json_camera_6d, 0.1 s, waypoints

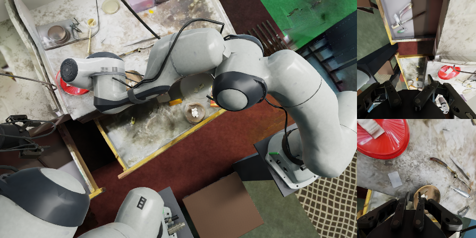R -248 -136 1055, 19 0 98, 56 -82 -11, 31. L -468 59 867, 36 5 93, -47 -85 22, 88. Camera 1021, 0 -25 -97
{"right": {"position": [-0.248, -0.136, 1.055], "rotation": [-0.805, -0.573, 0.155, 0.561, -0.820, -0.114], "gripper": 0.031}, "left": {"position": [-0.468, 0.059, 0.867], "rotation": [-0.808, 0.517, 0.283, -0.469, -0.855, 0.224], "gripper": 0.088}}

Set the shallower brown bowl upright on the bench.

{"right": {"position": [-0.247, -0.137, 1.053], "rotation": [-0.801, -0.579, 0.151, 0.568, -0.815, -0.115], "gripper": 0.030}, "left": {"position": [-0.469, 0.059, 0.867], "rotation": [-0.803, 0.523, 0.284, -0.473, -0.851, 0.229], "gripper": 0.087}}
